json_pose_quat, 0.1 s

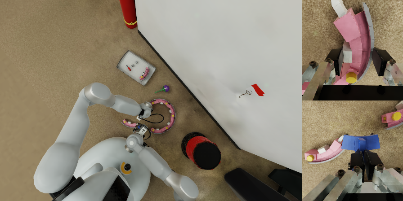R 218 95 127, 8 5 -100, 14 -99 -4, 8. L 389 195 21, 16 3 -99, -22 98 -1, 47. Camera 382 164 1267, 4 5 -100, 76 -65 0
{"right": {"position": [0.218, 0.095, 0.127], "rotation": [0.023, -0.997, -0.067, -0.044], "gripper": 0.008}, "left": {"position": [0.389, 0.195, 0.021], "rotation": [0.081, -0.110, 0.991, 0.004], "gripper": 0.047}}

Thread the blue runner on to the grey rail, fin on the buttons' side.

{"right": {"position": [0.219, 0.100, 0.122], "rotation": [0.022, -0.997, -0.054, -0.044], "gripper": 0.000}, "left": {"gripper": 0.021}}
